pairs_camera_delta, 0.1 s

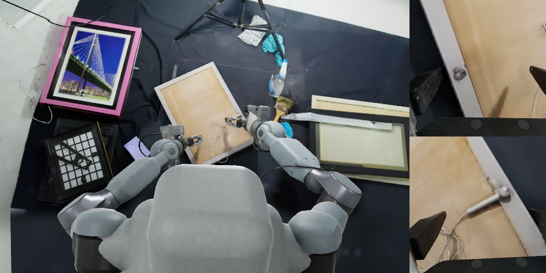R 135 -75 1540, -36 -22 91, 92 6 39, 101. L -59 13 1509, 28 -15 95, 92 -23 -31, 101. Camera 1490, 1 -29 -96

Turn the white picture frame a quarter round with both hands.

R: position x=-18 y=+19 z=-4 rotation rx=-1.1 ry=-1.1 rz=-0.3 | L: position x=+2 y=-11 z=-2 rotation rx=+1.0 ry=+1.1 rz=+0.7
